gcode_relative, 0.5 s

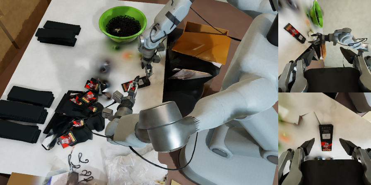R 493 -7 106, 6 7 -100, -73 68 0, 82. L 433 191 308, 20 -95 -25, -1 -25 97, 82. Camera 151 695 1192, 24 -45 -86, -87 -49 1

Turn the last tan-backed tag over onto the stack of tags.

T1 G91 G1 X-0.1 Y-0.2 Z20.1 A0.0 B0.0 C0.0 S82.8
T2 G91 G1 X0.0 Y0.0 Z0.0 A0.0 B0.0 C0.0 S82.2
